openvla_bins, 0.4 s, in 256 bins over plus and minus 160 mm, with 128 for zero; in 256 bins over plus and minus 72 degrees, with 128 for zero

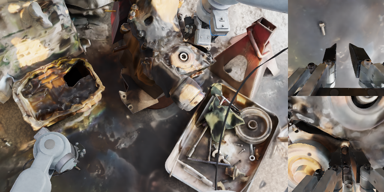R 143 -193 1005, -20 24 95, -98 1 -21, 13. L -226 222 1089, 5 27 96, 66 -73 17, 20. Camera 1195, 0 -40 -92

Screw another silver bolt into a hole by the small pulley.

127 128 128 124 132 147 0 119 140 140 122 125 122 49
